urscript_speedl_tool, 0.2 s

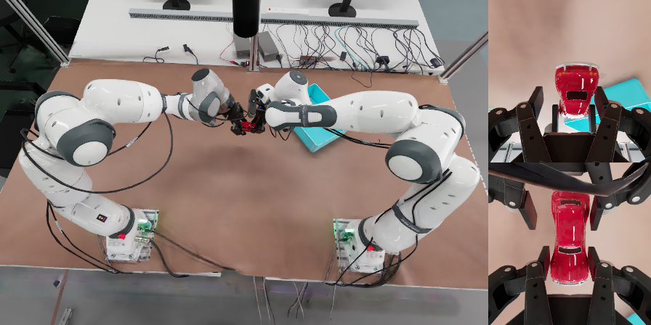R 52 934 591, -39 92 2, 6 0 100, 47. L 9 934 587, 44 90 -3, 6 0 100, 65. Camera 1127, 1 92 40, 100 -1 0

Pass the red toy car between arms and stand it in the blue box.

speedl(in_tool([-0.002, -0.002, -0.002, 0.00, 0.00, 0.00]), a=5) # right
rq_move(238) # right
speedl(in_tool([0.003, 0.003, 0.000, 0.00, 0.00, 0.00]), a=5) # left
rq_move(0) # left
